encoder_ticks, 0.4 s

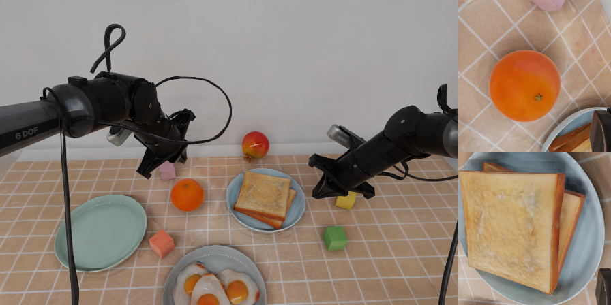R joints 5 111 -71 34 47 -2, 397 -172 81, 20 41 -89, -19 -87 -45, 0. L joints -21 109 -86 -1 44 -75, 438 117 143, 42 -18 -89, 70 -56 44, 0. Camera 18 22 544, 73 -1 -68, -1 -100 1
2101,3310,1239,2438,2580,2024,0,1806,3292,1073,2036,2545,1194,0

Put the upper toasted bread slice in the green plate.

2113,3390,1134,2475,2660,2062,0,1724,3535,757,1986,2718,920,0
